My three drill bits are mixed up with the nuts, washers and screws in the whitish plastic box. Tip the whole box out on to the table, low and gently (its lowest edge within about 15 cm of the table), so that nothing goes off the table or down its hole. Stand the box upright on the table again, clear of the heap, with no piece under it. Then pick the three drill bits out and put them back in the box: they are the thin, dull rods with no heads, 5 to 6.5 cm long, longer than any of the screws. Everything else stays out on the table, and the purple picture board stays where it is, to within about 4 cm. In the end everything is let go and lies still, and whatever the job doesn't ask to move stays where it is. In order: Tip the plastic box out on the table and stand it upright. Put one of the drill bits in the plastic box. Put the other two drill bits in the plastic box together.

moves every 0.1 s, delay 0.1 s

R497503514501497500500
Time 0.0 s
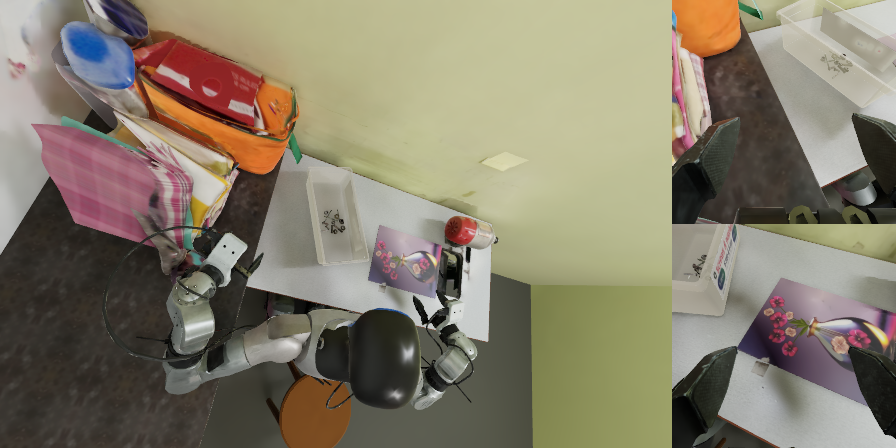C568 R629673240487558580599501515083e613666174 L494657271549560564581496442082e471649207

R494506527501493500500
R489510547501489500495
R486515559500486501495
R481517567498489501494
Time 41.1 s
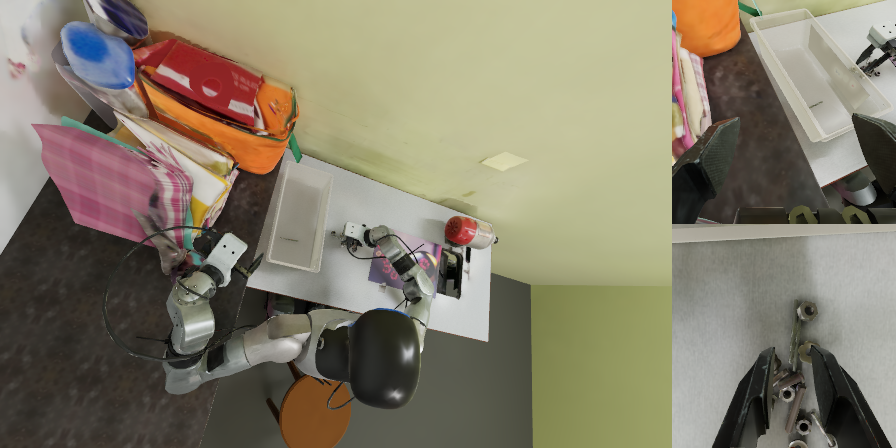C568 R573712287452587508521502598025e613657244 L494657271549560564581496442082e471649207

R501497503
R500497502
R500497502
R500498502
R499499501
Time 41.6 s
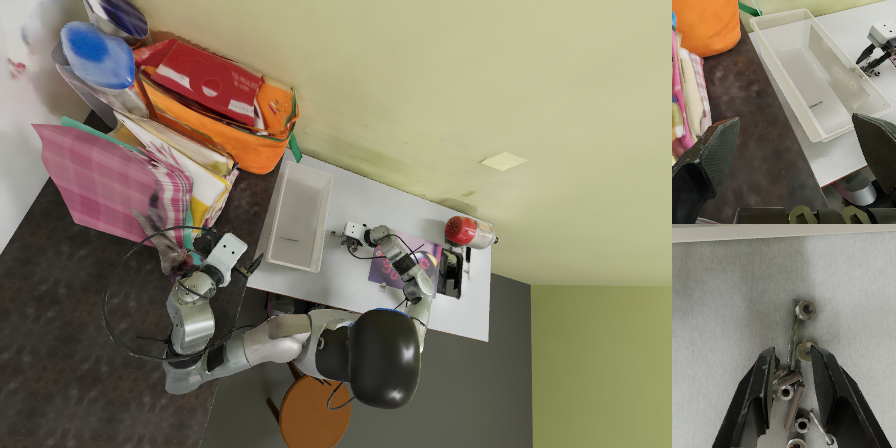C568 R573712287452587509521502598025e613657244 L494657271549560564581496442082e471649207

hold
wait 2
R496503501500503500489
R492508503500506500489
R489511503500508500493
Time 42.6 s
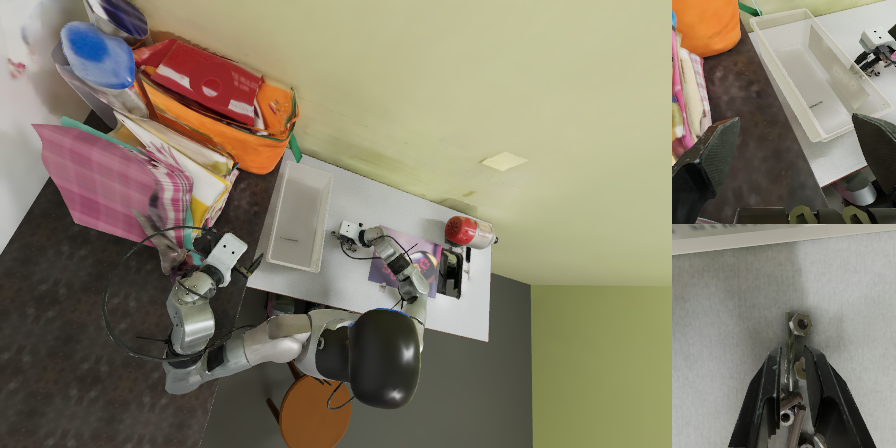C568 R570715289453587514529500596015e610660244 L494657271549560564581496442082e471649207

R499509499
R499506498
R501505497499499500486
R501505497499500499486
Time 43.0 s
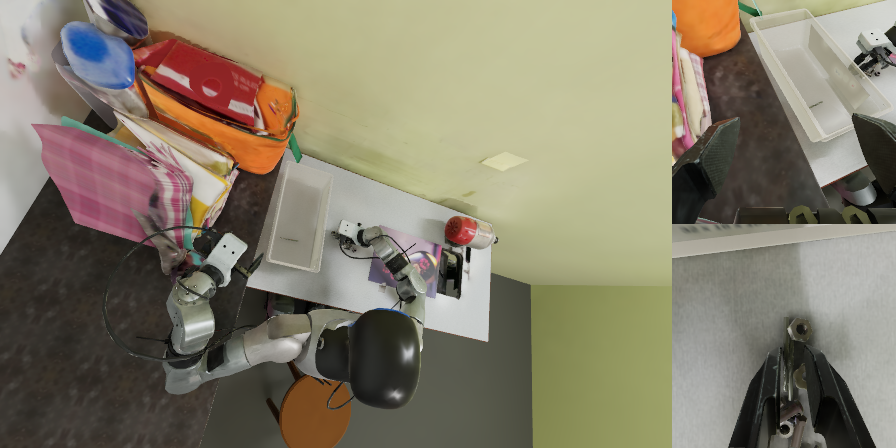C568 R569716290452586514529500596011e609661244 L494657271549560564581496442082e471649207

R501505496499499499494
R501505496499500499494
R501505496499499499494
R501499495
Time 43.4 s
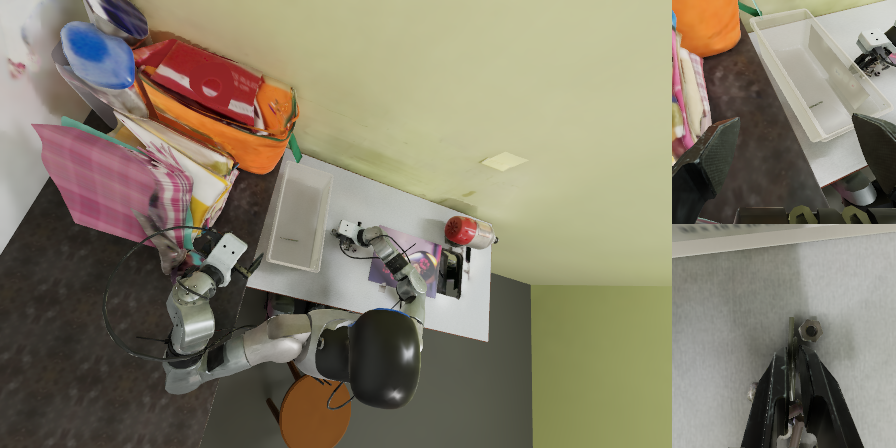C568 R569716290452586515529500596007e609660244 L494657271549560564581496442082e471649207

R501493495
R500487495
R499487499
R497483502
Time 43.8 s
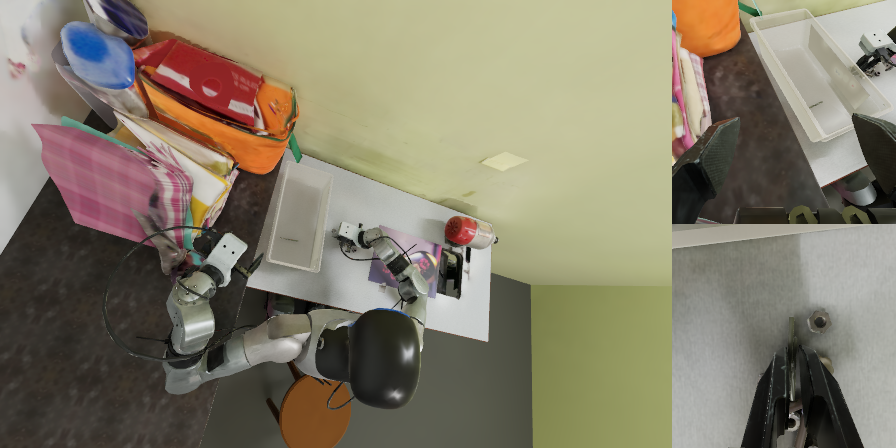C568 R570716288454588513528501596007e611660244 L494657271549560564581496442082e471649207

R497479503
R497476503
R496475502
R496481503
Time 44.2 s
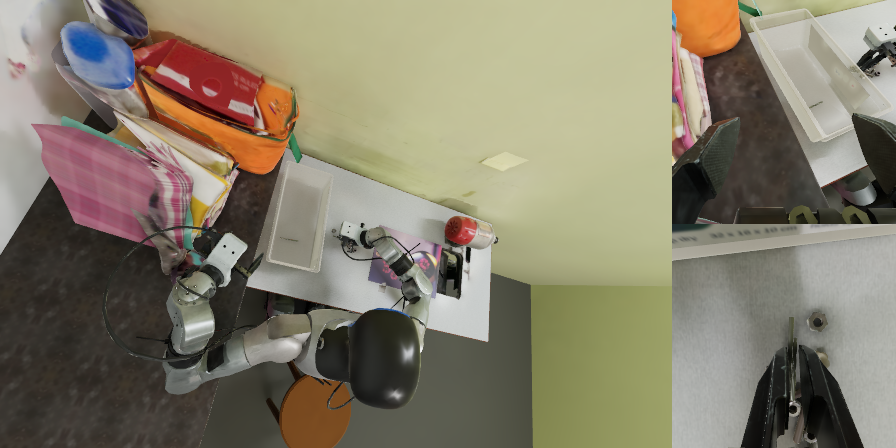C568 R570711287454588512528501596007e612658244 L494657271549560564581496442082e471649207

R497487504
R497491504
R497491505
R497491505
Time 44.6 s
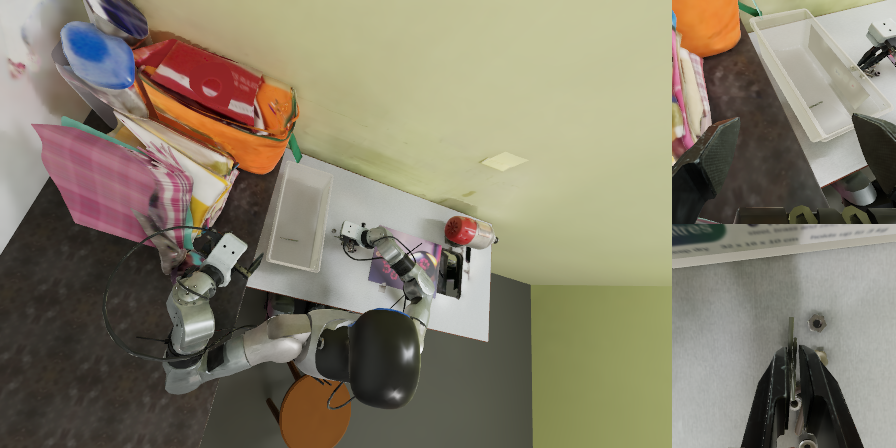C568 R570709287454588512528501596007e613656244 L494657271549560564581496442082e471649207

R498492505
R498494503
R499496502
R499497501
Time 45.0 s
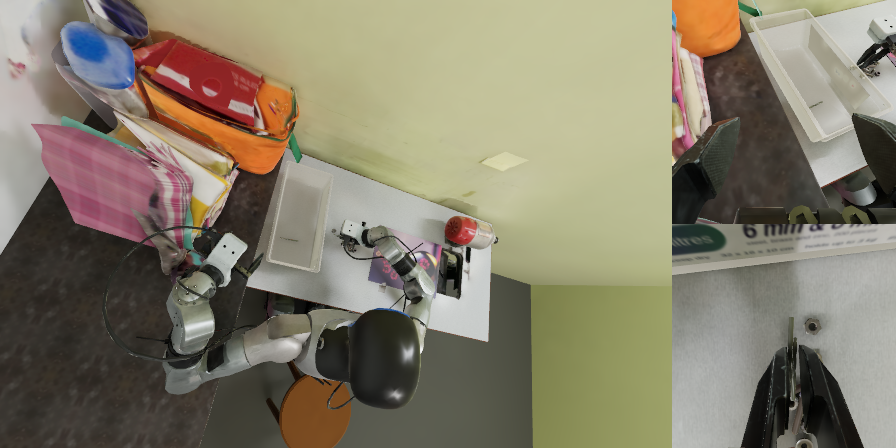C568 R570708288453587513528501596007e613656244 L494657271549560564581496442082e471649207

hold
hold
hold
hold
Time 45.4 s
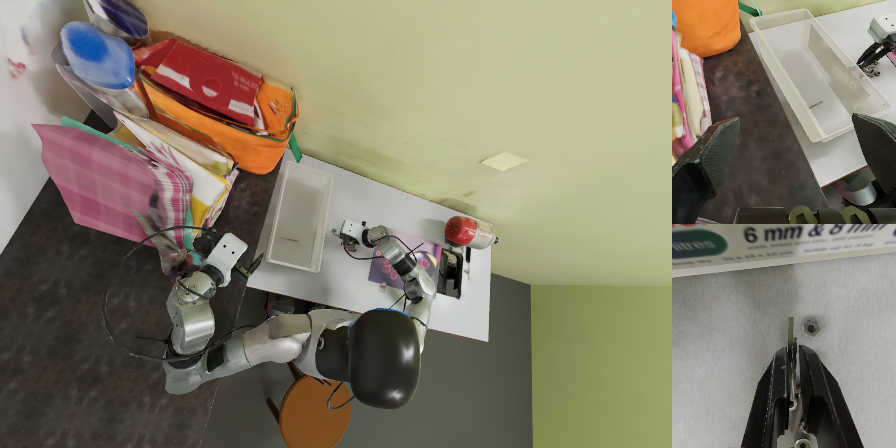C568 R569707288453587513528500596007e613655244 L494657271549560564581496442082e471649207

R496488500
R492476499499501500494
R484460497
R479452495498502499494
R471457494498502498494
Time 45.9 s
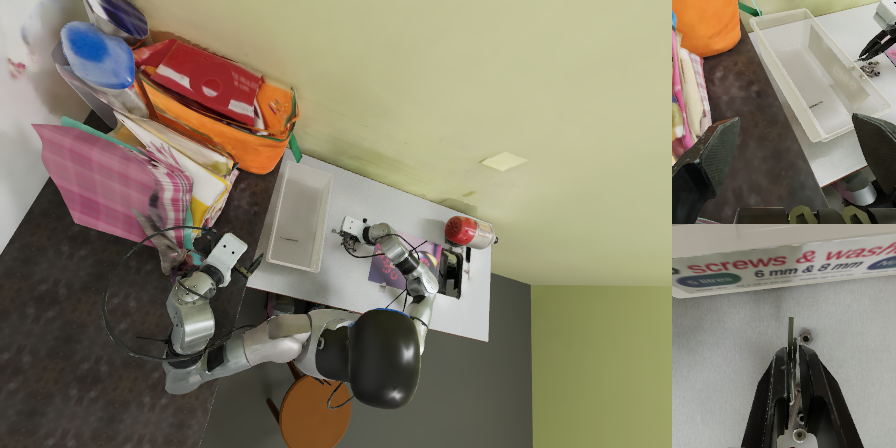C568 R566697288453587515528499596007e611651247 L494657271549560564581496442082e471649207

R465468494498502498494
R453482496497502499494
R444489499498503499494
R443499502498504498494
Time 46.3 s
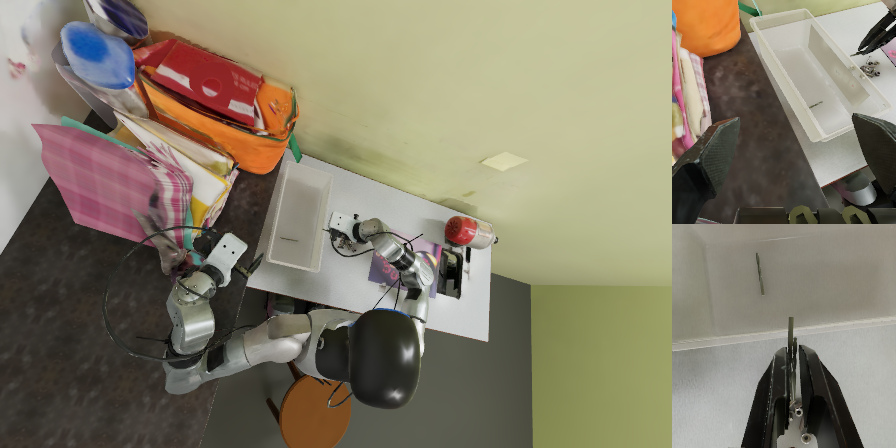C568 R547684287454588513527500596007e599645253 L494657271549560564581496442082e471649207

R449505504499505498494
R462520506499505498494
R470532507500504498494
R480546509501503498494
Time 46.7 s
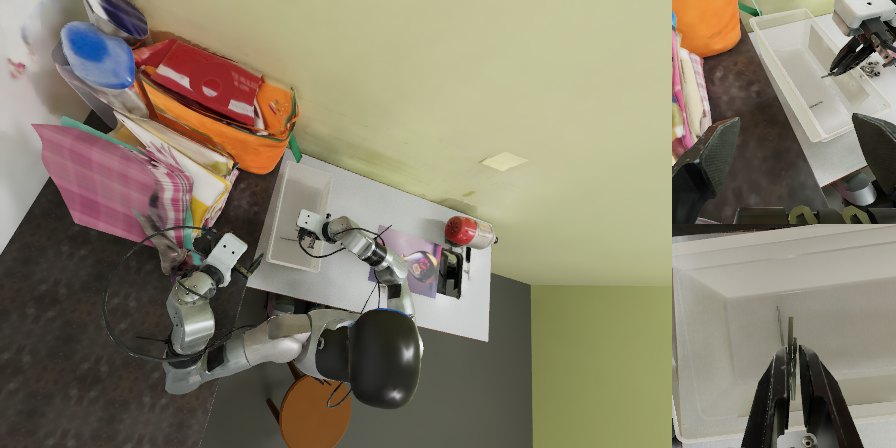C568 R529689286454588512530503595007e582647255 L494657271549560564581496442082e471649207

R487556507501502498494
R494552507502501498494
R495544506503500497494
R498531505503500497494
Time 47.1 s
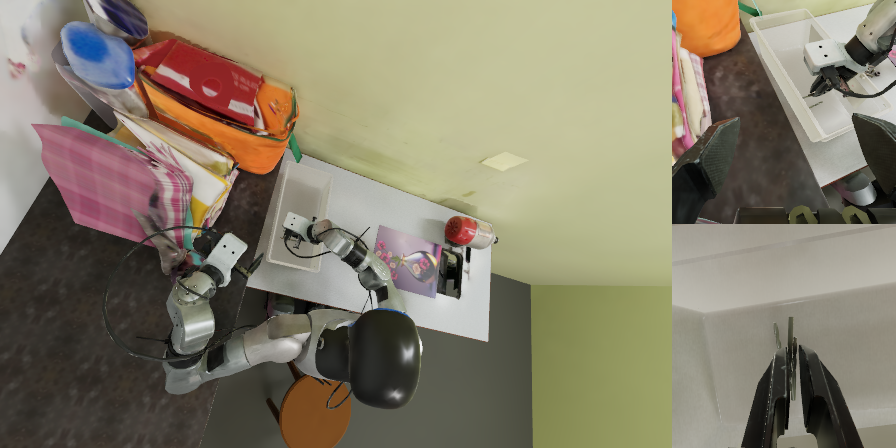C568 R524703287454588512531504595007e575653253 L494657271549560564581496442082e471649207

R500523504502500497494
R503513502
R503509500
R503505499
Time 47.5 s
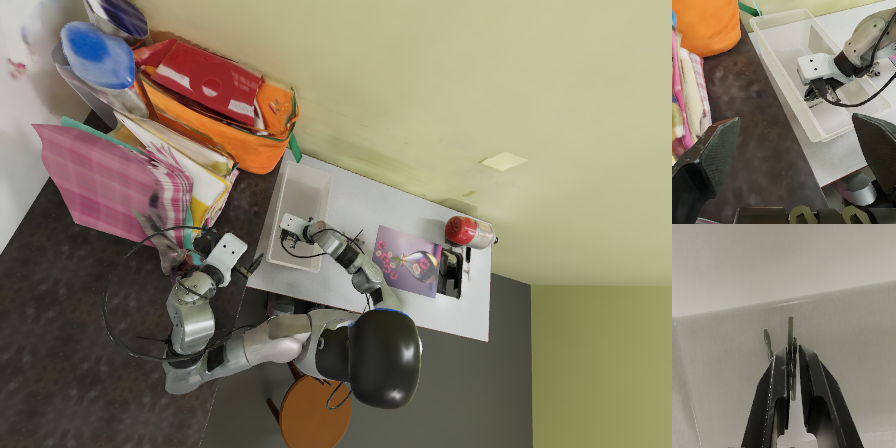C568 R523710288455588514532502595007e572655251 L494657271549560564581496442082e471649207

R502505499
R502505499
R502505499
R501504499
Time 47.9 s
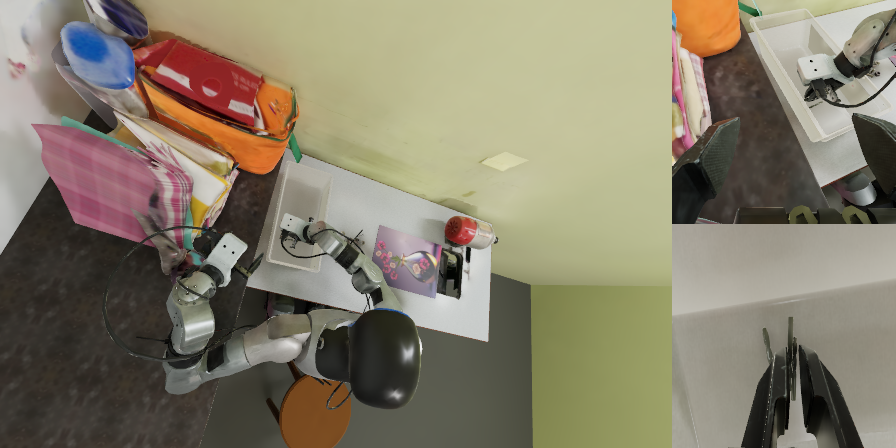C568 R524710289455588514532501595006e572656251 L494657271549560564581496442082e471649207

R501502499
hold
hold
hold
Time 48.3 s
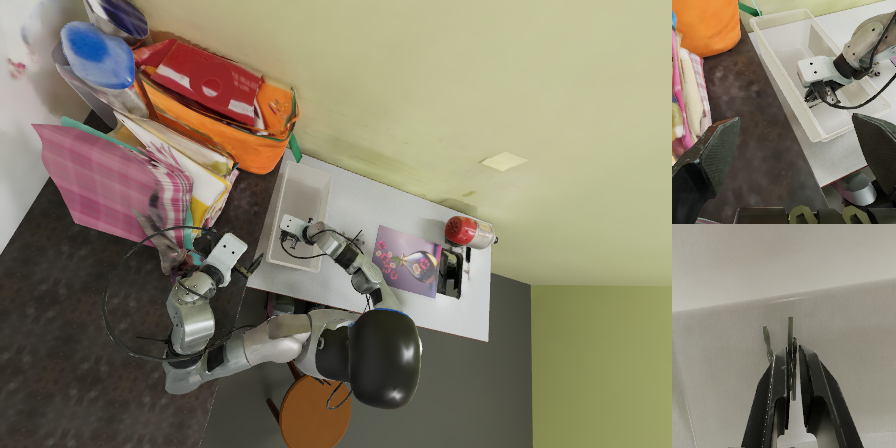C568 R524711288456589514531501595006e571656251 L494657271549560564581496442082e471649207

hold
R501500500500500500514
R500500500500500500510
R500500500500500500508
hold
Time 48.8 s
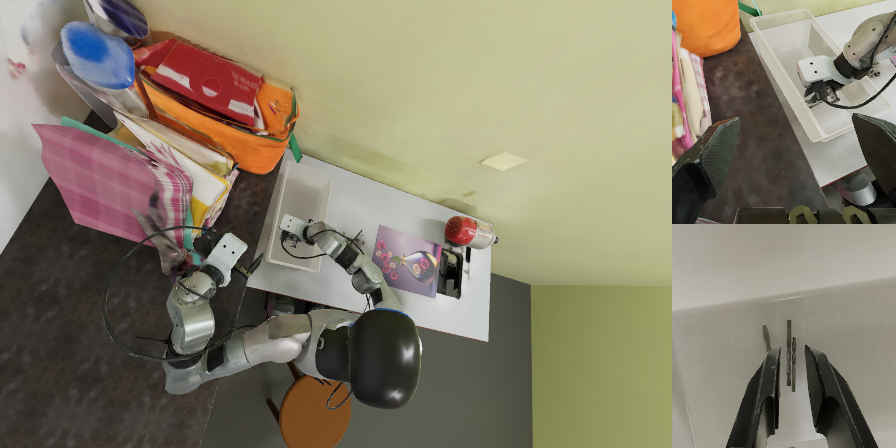C568 R524711288456589514531501595016e572656251 L494657271549560564581496442082e471649207

hold
hold
R504488500
R508477499
R513457497500500501513
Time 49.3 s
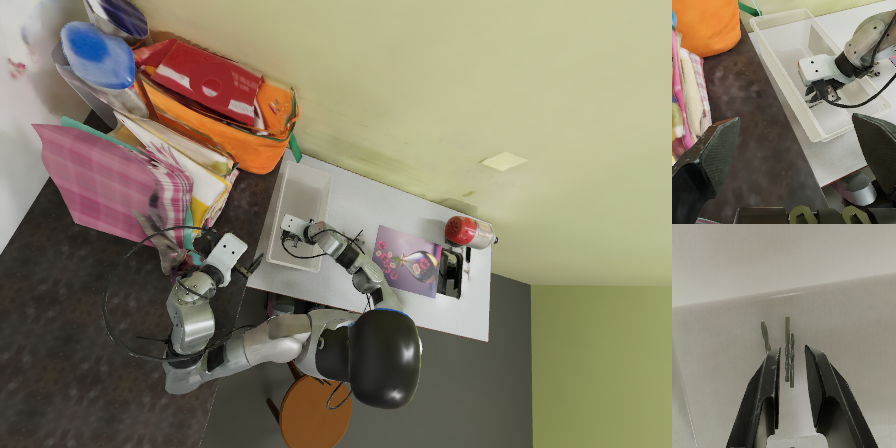C568 R526709289457589515532499595016e573655252 L494657271549560564581496442082e471649207

R514445493499499502513
R518441492499499502521
R518444490498499502515
R517454491498499502521
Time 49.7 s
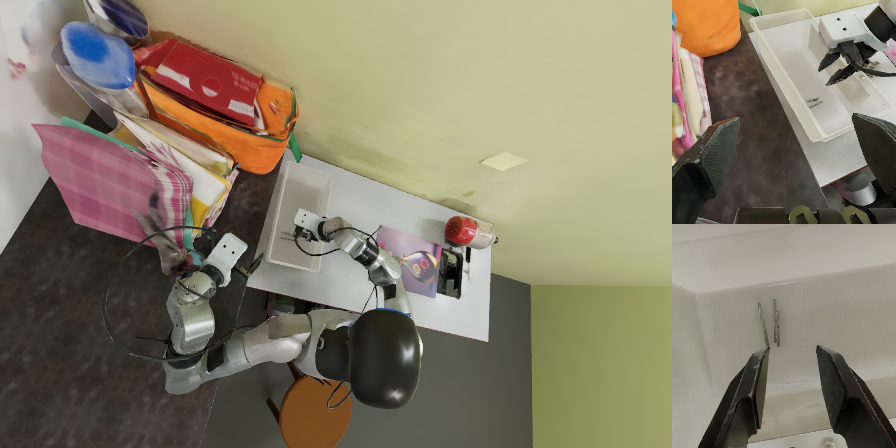C568 R533692289458589516532498595037e582648255 L494657271549560564581496442082e471649207

R515462493498499502514
R511475494498499502513
R507482496499499502507
R502489497
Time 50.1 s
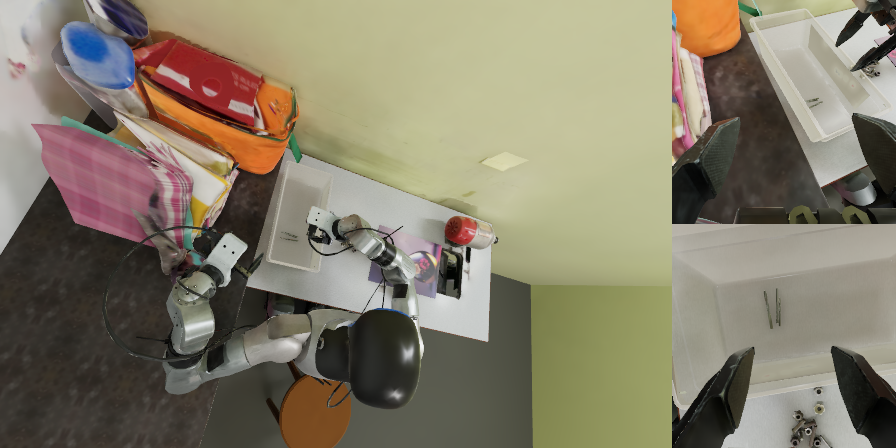C568 R539681287458590515531499595058e588642256 L494657271549560564581496442082e471649207

R499492499
R498494500
R498494501
R498495501
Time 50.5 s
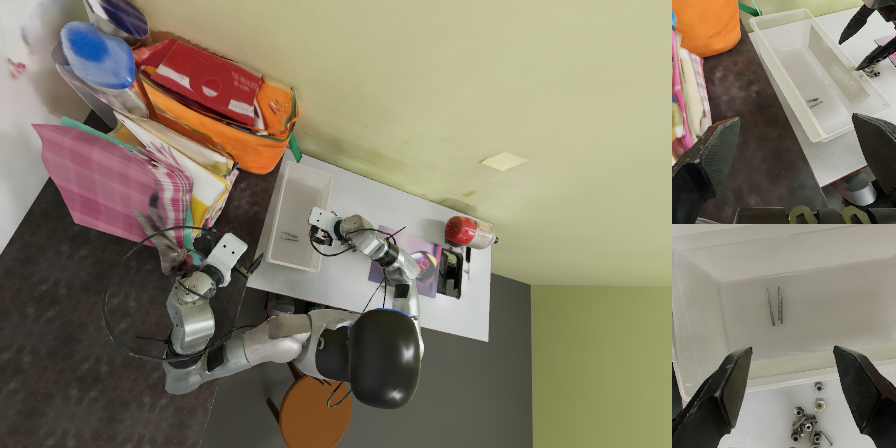C568 R539680287458590514531500595060e589641256 L494657271549560564581496442082e471649207

R498495501
R499496501
R499497501
hold
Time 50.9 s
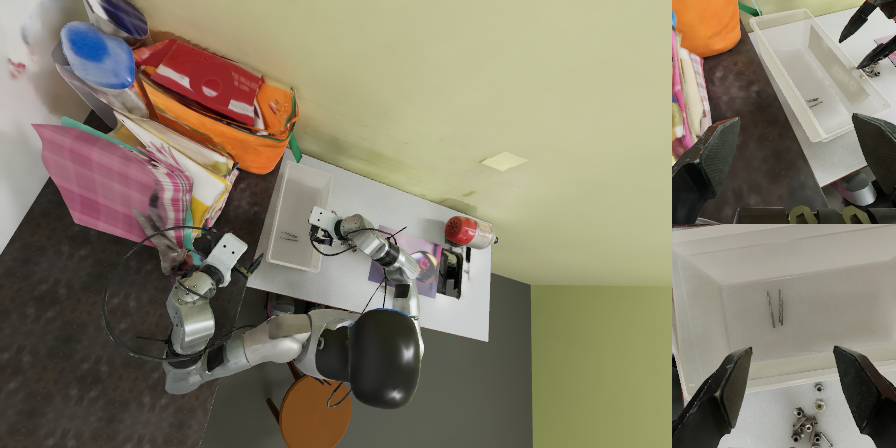C568 R539679287457589514531500595060e589641256 L494657271549560564581496442082e471649207

hold
hold
hold
hold
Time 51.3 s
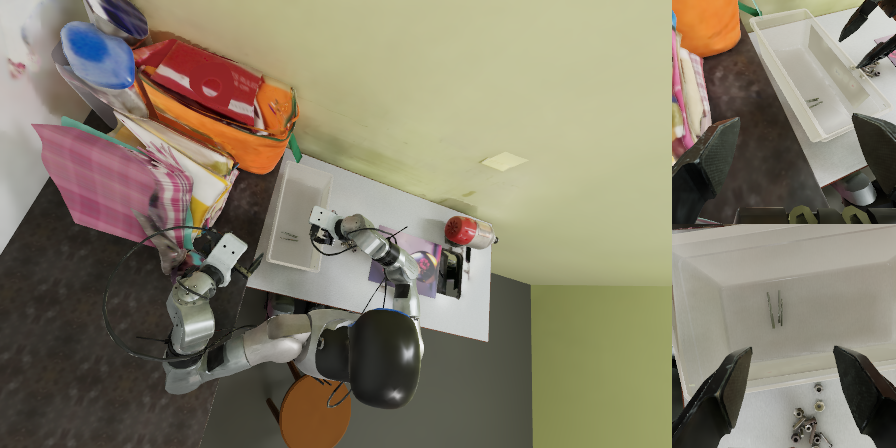C568 R539679287457589514531500595060e589641256 L494657271549560564581496442082e471649207

hold
hold
hold
hold
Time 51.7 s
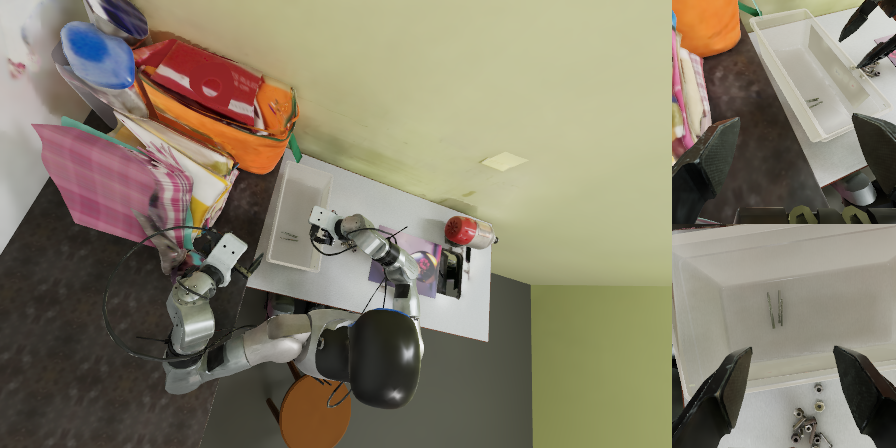C568 R539679287456589514531500595060e589641256 L494657271549560564581496442082e471649207

hold
hold
hold
hold
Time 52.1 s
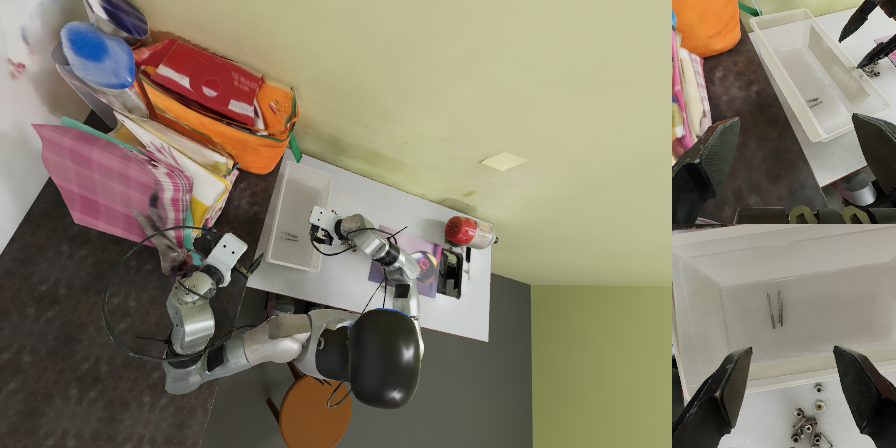C568 R539679287456589514531500595060e589641256 L494657271549560564581496442082e471649207

hold
hold
hold
hold
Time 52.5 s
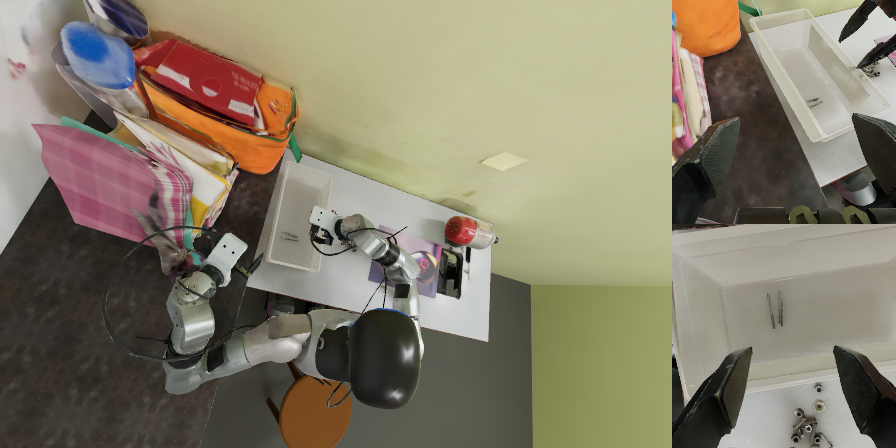C568 R539679287456589514531500595060e589641256 L494657271549560564581496442082e471649207

done
